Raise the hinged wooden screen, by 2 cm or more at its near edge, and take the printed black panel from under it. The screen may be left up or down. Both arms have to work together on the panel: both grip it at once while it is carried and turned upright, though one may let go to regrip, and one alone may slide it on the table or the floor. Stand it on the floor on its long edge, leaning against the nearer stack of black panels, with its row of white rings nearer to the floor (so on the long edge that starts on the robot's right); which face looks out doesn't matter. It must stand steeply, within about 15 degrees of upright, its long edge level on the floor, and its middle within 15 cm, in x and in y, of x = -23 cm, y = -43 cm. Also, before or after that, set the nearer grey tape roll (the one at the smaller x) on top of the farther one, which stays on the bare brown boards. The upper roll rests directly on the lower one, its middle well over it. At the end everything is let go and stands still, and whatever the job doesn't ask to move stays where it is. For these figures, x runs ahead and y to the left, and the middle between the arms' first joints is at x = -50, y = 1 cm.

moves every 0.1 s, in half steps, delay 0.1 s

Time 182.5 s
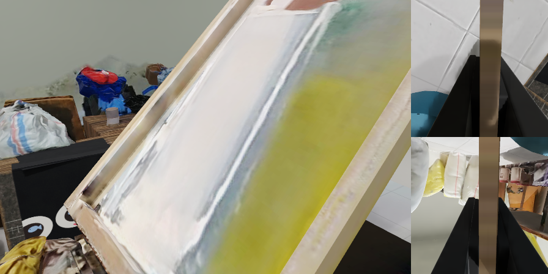C520 R530739785452525416588512453006e561654887 L458686635480597488412488547006e525577602

R514506520503502499495 L497508531503502499495
R514508520505504498495 L495508530503504499495
R508504512 L497504518
R508504512 L499504519
R511506517502502501495 L499506525502502501495
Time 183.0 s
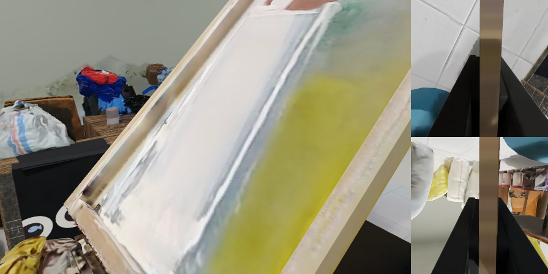C520 R533741790450528418586512451006e564652888 L457688641481598490413488549006e523579606

R514510520504504500495 L500506530504504501495
R516508519504504500495 L498508527
R515508518503504499495 L498508529502502501495
R515508518503504499494 L499508532503504499495
R514508520504504500494 L498506529
